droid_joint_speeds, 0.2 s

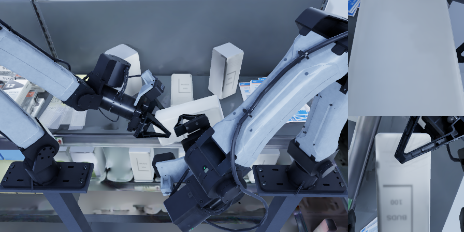R joints 119 100 56 -71 67 14, 28 -40 138, 89 29 -36, 26 33 91, 98. L joints -47 76 17 22 46 11, 107 18 95, -15 -90 -42, -96 3 27, 73. Camera -353 -9 581, 71 1 -70, 2 -100 0

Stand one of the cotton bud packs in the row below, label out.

[0.00, 0.01, 0.00, 0.01, 0.00, -0.01, 0.00, -0.01, -0.01, -0.02, 0.01, -0.01, -0.01, 0.46]
